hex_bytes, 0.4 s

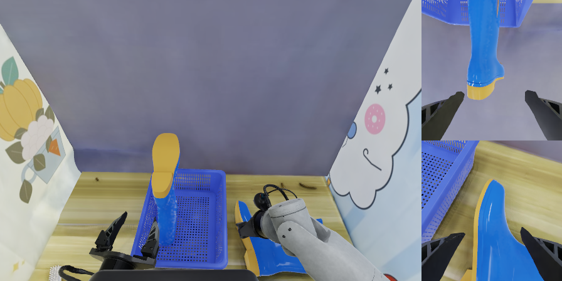R 149 686 398, -14 85 51, 94 -4 34, 77. L -156 554 325, 20 -2 98, -98 9 20, 82. Camera 785, 2 67 75, 100 -3 0

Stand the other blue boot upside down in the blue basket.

7EA834A2B7EB7F780D12B800800800800800800000
